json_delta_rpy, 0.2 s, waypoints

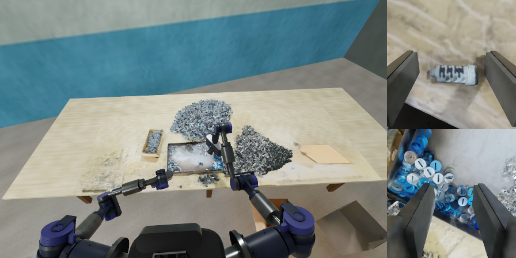R 634 -230 119, 1 0 -100, 85 53 1, 28. L 479 164 20, 23 13 -96, 44 -90 -2, 50. Camera -100 -60 1252, 67 -2 -75, -6 -100 -2

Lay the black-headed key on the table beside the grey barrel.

{"right": {"position": {"x": -0.2, "y": 3.4, "z": 0.3}, "rotation": {"roll": 0.2, "pitch": -0.2, "yaw": 0.2}, "grip": 0.31}, "left": {"position": {"x": 0.1, "y": 0.8, "z": 10.5}, "rotation": {"roll": 0.1, "pitch": -0.1, "yaw": -0.1}, "grip": 0.54}}
